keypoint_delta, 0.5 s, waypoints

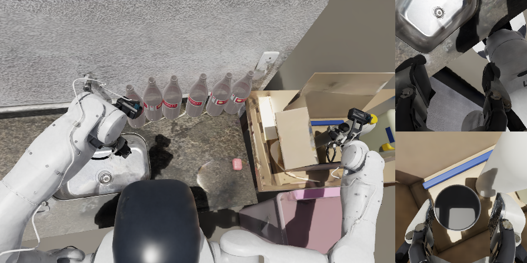R 683 924 355, 26 69 68, 93 0 -36, 75. L -141 790 218, 1 100 2, 86 0 -51, 65. Camera 1194, 12 94 33, 99 -13 0

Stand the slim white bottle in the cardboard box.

R486431462496500502505500499 L500500500504500497496500502
